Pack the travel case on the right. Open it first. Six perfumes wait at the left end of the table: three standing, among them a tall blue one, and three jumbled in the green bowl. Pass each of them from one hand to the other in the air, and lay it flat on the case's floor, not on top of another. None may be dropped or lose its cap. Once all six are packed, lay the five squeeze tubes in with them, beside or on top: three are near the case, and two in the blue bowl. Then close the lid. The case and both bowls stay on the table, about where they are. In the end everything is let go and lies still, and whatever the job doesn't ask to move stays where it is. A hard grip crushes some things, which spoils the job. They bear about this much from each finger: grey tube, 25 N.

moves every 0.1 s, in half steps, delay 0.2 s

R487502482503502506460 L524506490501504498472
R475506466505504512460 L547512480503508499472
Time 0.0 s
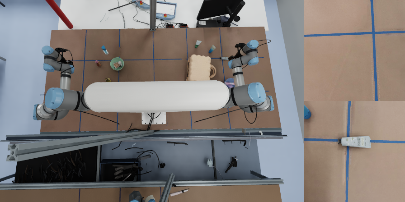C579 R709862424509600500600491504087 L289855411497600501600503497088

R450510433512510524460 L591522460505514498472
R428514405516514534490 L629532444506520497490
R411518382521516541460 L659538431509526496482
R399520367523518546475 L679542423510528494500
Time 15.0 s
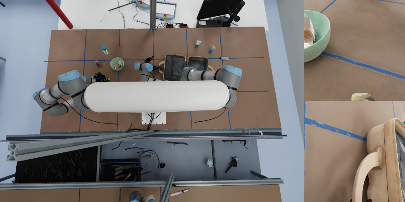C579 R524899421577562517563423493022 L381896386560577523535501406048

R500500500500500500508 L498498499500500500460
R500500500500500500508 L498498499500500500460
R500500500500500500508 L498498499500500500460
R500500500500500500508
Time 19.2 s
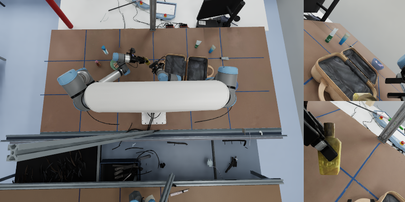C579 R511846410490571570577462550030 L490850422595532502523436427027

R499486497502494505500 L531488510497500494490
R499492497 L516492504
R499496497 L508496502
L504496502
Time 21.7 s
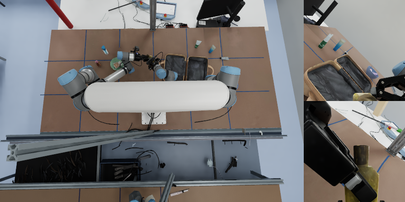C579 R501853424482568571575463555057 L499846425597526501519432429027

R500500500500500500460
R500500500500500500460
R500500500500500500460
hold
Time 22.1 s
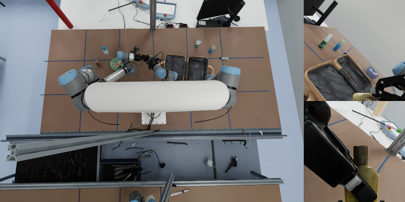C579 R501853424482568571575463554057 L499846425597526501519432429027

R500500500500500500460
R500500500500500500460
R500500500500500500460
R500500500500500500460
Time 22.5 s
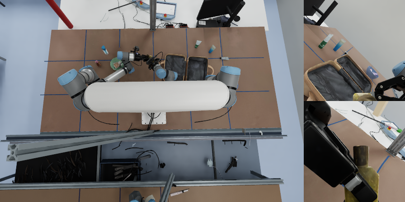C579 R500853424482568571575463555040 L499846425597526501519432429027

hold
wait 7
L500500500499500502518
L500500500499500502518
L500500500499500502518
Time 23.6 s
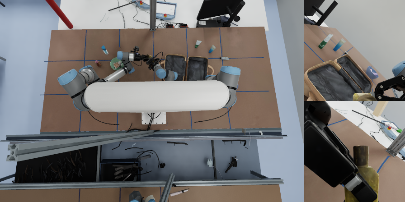C579 R500853424482568571575463555040 L499846425597526501519432429027

L500500500500500500518
L500500500500500500518
hold
hold
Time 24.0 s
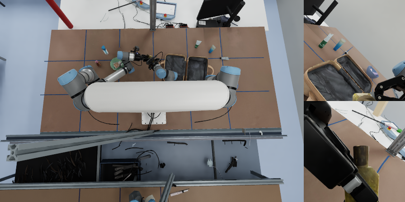C579 R500853424482568571575463554040 L499846425596526501519432430045

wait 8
R521504500 L473494499
R541510499 L448486500
R582516494493494496490 L398496505503494506500
R615518489487488491490 L354506511509490514500
R646522480478482486490 L321524518512484520500
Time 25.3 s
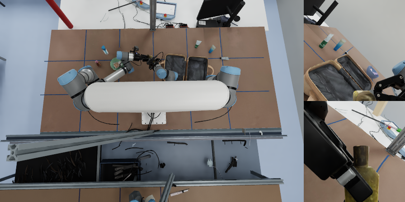C579 R503854424482568571575463555040 L496846425596527501520432429045

R667522476474476481490 L298538522515480526500
R679522471470472480490 L287546525518478530500
R686522470468470479490 L282552527520476531500
R688520466468470479490 L278554529521476534500
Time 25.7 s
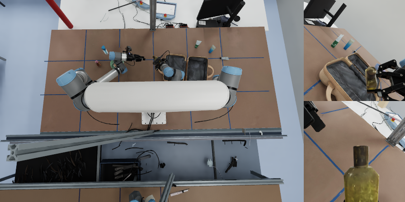C579 R521857422481575563568464564040 L474849427593534509530438428045

R691520465468470479490 L277554528521476534500
R691520465468470479490 L277554528521476534500
R691520465468470479490 L277554528521476534500
R691520465467468478490 L277554528521476534500
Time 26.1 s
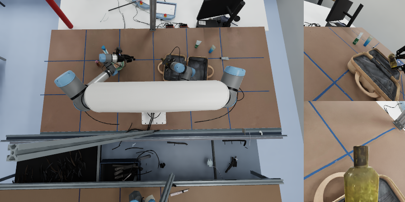C579 R544860419481585550556467576040 L448856431586546522545449427045

R691520465466468479490 L276554530521476534500
R691520465466468479490 L276554530519474533500
R691520465467470480490 L276554530520474531500
R691520465468470479490 L275556527520474531500
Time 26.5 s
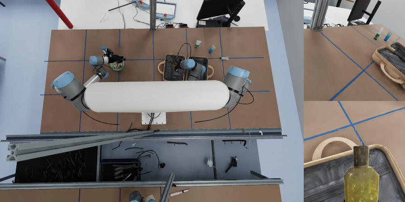C579 R567863415484592535542474587040 L421863435577554534559463428045

R691520464468470479490 L274556529521476534500
R691522464467470478490 L272556528521476534500
R693522465467470478490 L272556528521476534500
R686522465467470480490 L277556528519476533500
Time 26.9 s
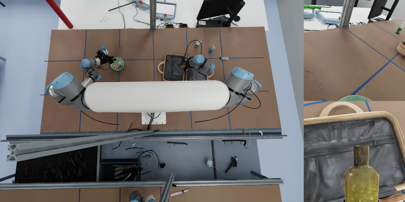C579 R589865411489597521529483594040 L394869438565560547570477433045

R678520468467472480490 L282554527519476533500
R651518472473476483490 L313546523517480527500
R626514476478480486490 L343538518515482524500
R585510484485488490490 L391526512509488516500
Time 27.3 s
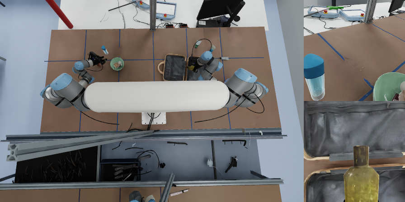C579 R611868407496600507516494599040 L368876442551564558579492439045

R553506490491492495490 L431516506506492510500
R531504494495496497490 L462508503503496506500
R515502497 L481504501
R508500498 L491502500
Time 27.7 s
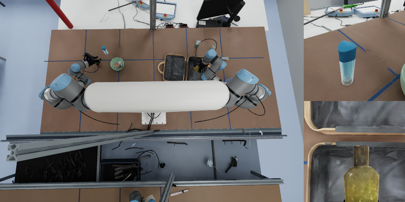C579 R621869405500600501510499599040 L356879443544565562582500443045

R505500498 L496500500
hold
hold
hold
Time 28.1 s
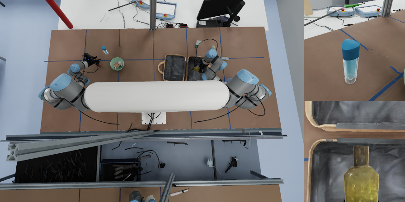C579 R622869405500600500510500600040 L355879443543565563582501443045

hold
hold
hold
R502528501 L508498511498498499516
R504554502500502500490 L511498522498496499516
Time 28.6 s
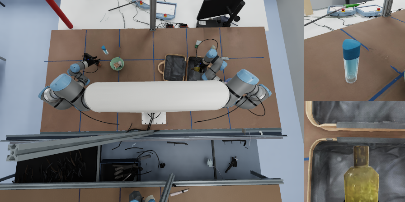C579 R622869405500600500510500600040 L355879443543565563582501443045

R510600503 L520496543500492500516
R514636503500504500490 L530494559501488498516
R513646500 L538492577501486498506
R512646499 L543492589501484498500
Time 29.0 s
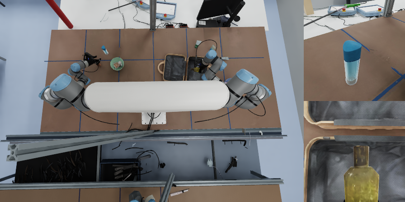C579 R623877406500600500511500599040 L356879447542565564583501445061

R507630499 L546502588500486500500
R503614499 L542512583500486500500
R500590500 L534518568500490500500
R498572499 L528524553500494500500
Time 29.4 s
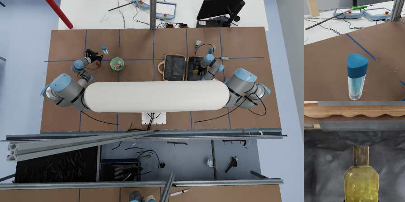C579 R624894406500600500512500599040 L361878457538564566587501450061

R498550499 L520520535
R498530499 L514516521
R497518501 L510510512
R497508501 L506506506
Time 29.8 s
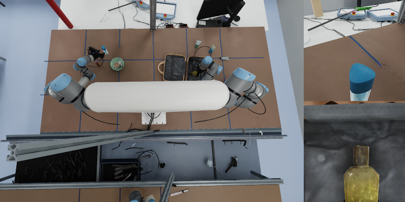C579 R625902406500600500512500599040 L364880463536564568588501452061

R496504500 L504504500
R496502500 L504504500
L503504499
hold
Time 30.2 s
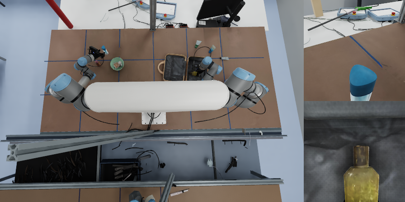C579 R625903406500600500512500599040 L364881464536564568588501452061

hold
hold
hold
hold
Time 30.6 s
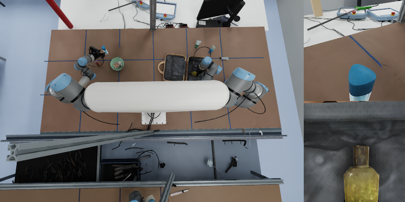C579 R624903406500600500512500599040 L365881464536564567588501452061

L507512513
L515526528
L521536538
L526542545
L524542544
L523538542
L516528529
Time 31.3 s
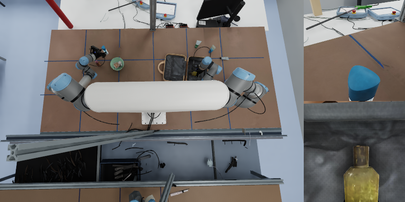C579 R624903406500600500512500599040 L367886468536564567588501452061

L510518519
L506510510
L503504506
hold
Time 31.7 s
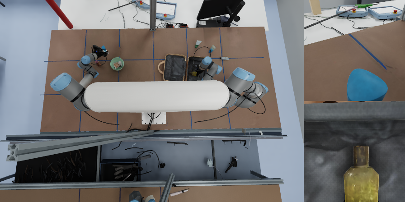C579 R624903406500600500512500599040 L369889472536564567588501452061

hold
hold
hold
R500500500500502500514 L498500499500500500460
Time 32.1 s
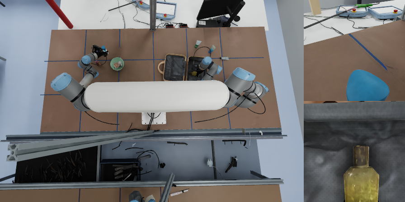C579 R624903406500600500512500599040 L369889472536564567588501452061

R500500500500502500508 L498500499500500500460
R500500500500500500508 L498500499500500500460
R500500500500500500508
R500500500500500500508 L498500499500500500460
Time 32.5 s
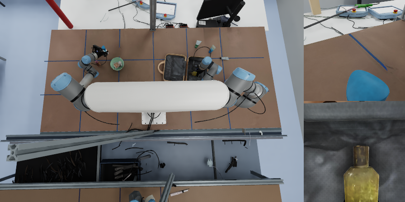C579 R624903406500600500512500599040 L369889472536564567588501452051

L498500499500500500461
L498500499500500500461
L500500500500500500461
hold
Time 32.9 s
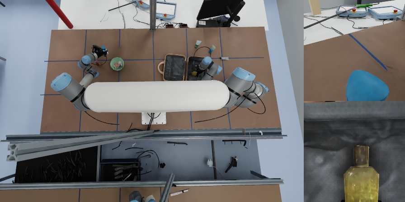C579 R624903406500600500512500599048 L369889472536564567588501452039

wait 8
R500476500 L503474499
R500454500 L503448499
R492412502502502501500 L544424489496502491490
R483378502 L582408482491504484490
R437376512511510506500 L631412475486506475490
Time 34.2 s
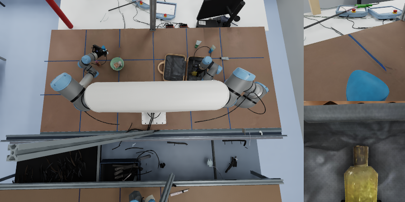C579 R624900406500600500512500599048 L370886472536565567588500452039

R395384519517516511500 L665420466483508468490
R357398526522522514500 L688430462481510463490
R333410533527526517500 L704440457478512461490
R317416534529528518500 L712442454477512458490
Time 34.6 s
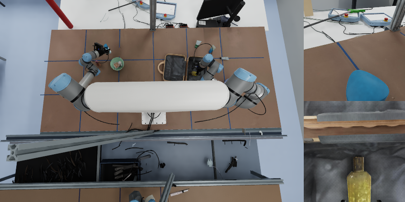C579 R616885407498600505517495598048 L385876469545564562586488450039

R312420534529530518500 L717444454477512458490
R308420534530530520500 L717444454477512458490
R308420534530530520500 L718444453478512456490
R307420535530530520500 L718444453478512456490
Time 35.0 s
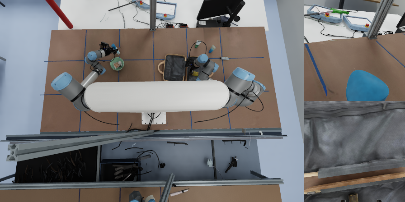C579 R595875412492598518529485595048 L410869464558561554580469449039

R307420535530530520500 L718444453478512456490
R307420535530532520500 L718444453477512458490
R307420535530532520500 L718444453477512458490
R308420534530532520500 L718444453477512458490
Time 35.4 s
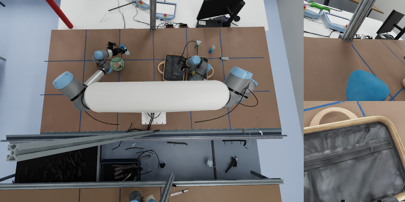C579 R572866416488594531542477588048 L436863459571554546570451449039

R308420534531530519500 L715446454477512458490
R308420534529530518500 L715444454478512456490
R308420534529530518500 L715444454480512457490
R313424532529530518500 L710444455479512459490
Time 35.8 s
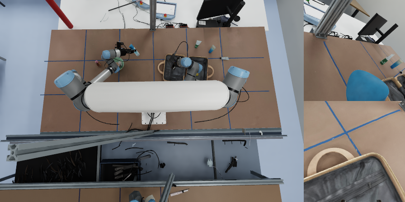C579 R549856421485588545555470578048 L462856454581545537558435452039

R320426531529528518500 L707446456479512459490
R345436527524524515500 L676454462482510466490
R372446520520520513500 L648460468484508471490
R411464514513514509500 L601472477491506479490
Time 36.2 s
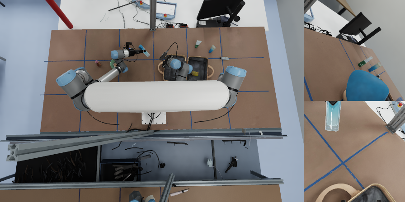C579 R527847425485581557566465566048 L487850449589533530544422455039

R444478507508508506500 L563482484493504487490
R469488504503504504500 L535490489498502492490
R484496500 L519494494
R491498500 L511496497
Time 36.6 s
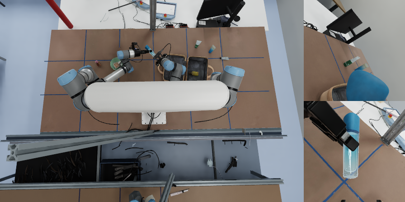C579 R517843427486577562571464561048 L498847446592527527537417458039

R496500498 L506498497
L504498497
hold
hold
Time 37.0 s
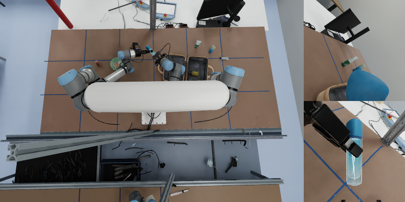C579 R516843427486577562572465560048 L499846446593526526536417458039

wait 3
R484500514
R464500529498500499500
R439502551496500498500
R419502570495502497500
R426516576
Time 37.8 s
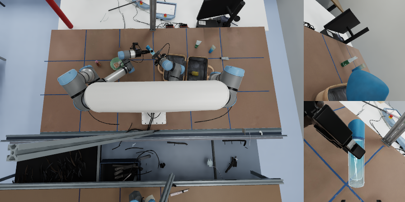C579 R514843428486578561571465561048 L499846446593526526535416458038

R437530575
R455540567
R471546559
R481544549
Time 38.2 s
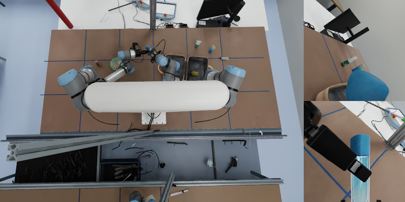C579 R505846437487579560571466561048 L499846446593526526535416458038

R486542543
R493530530
R496518520
R497510514
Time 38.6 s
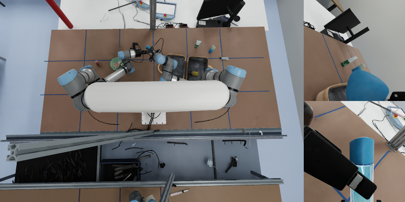C579 R503852442487579560571466561048 L499847446593526526535416458038

R500502509
R499500506
R500498504
R500498504
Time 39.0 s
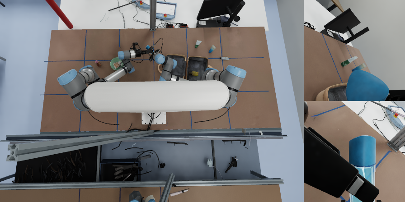C579 R502853443487579560571466561048 L499847446593526526535416458038

R501498503
hold
hold
hold
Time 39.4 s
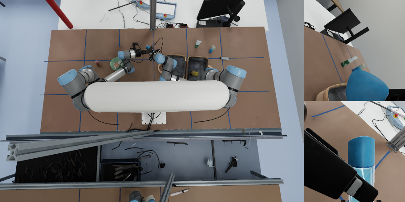C579 R502853444487579560572466561048 L499846446593526526535417458038

R500500500500500500460
R500500500500500500460
R500500500500500500460
hold
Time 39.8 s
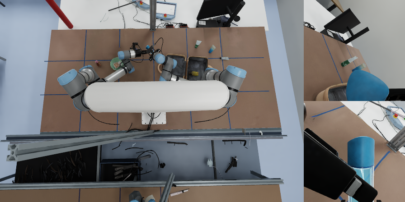C579 R502853444487579560572466561048 L499846446593526526535417458038

R500500500500500500462
R500500500500500500464
R500500500500500500464
R500500500500500500464
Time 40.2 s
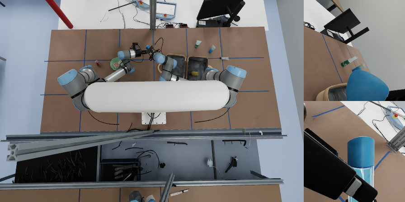C579 R502853444487579560572466561035 L499846446593526526535417458038

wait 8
L500500500500500500518
L500500500500500500518
L500500500500500500518
L500500500500500500518
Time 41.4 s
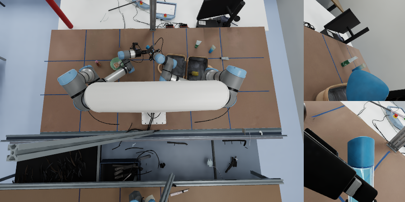C579 R502853444487579560572466561035 L499846446593526526535417458038

L500500500500500500517
hold
hold
hold
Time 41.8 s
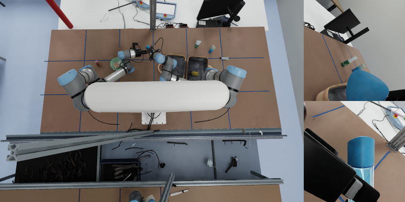C579 R502853444487579560572466561035 L499846446593526526535417458056

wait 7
R520504504 L476494494
R540510510 L453488486
R580516502494510499490 L404498476499492511500
R616520491488518501490 L365512469499484520500
R646522478482528500490 L333532461497474532500
R667522467478536499490 L311548459497466539500
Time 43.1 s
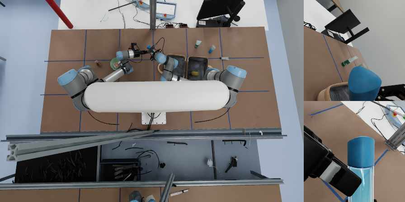C579 R508854444488580559573466560035 L492846444592528527538417459056

R678522459476542498490 L299558456496460546500
R685522454474544498490 L294564454495458547500
R689522451473546499490 L291568450496458550500
R690524449471546498490 L292568448496458550500
